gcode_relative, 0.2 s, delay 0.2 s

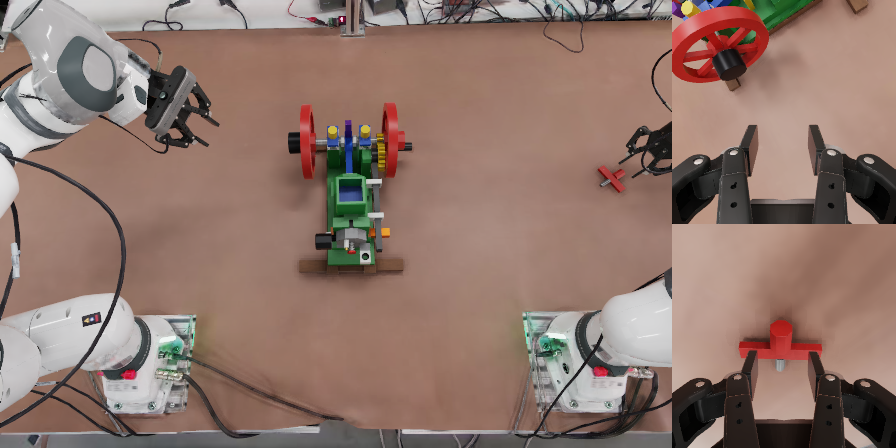R 441 -734 52, -21 36 -91, -85 -53 -1, 42. L 423 320 300, -1 -42 -91, -86 47 -21, 43. Camera -47 30 1042, 33 2 -94, -1 -100 -3

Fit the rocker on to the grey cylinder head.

T1 G91 G1 X0.1 Y-0.6 Z-0.5 A0.0 B0.0 C0.0 S41.7
T2 G91 G1 X0.0 Y0.0 Z0.0 A0.0 B0.0 C0.0 S43.1
